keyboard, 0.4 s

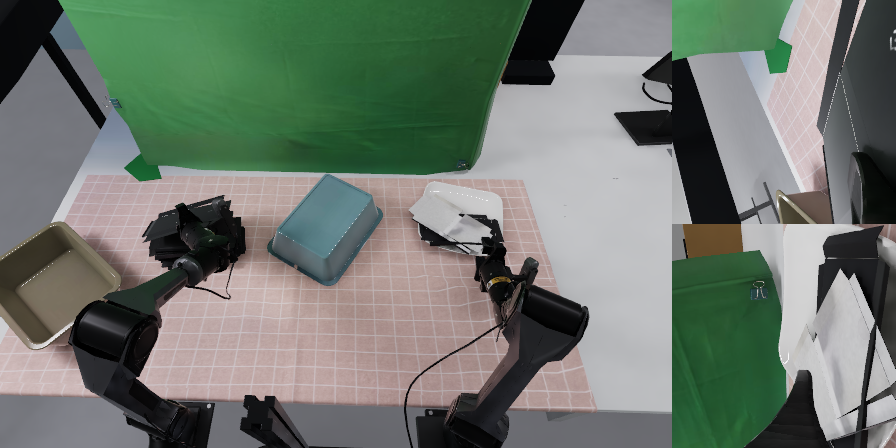R 388 868 506, 4 36 93, -3 93 -36, 59. L -364 777 528, -57 48 66, 24 87 -43, 1. Camera 941, 0 83 56, 100 0 0

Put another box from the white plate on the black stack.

R> d1 f4 w22 L> d1 f14 k3 l2 z29
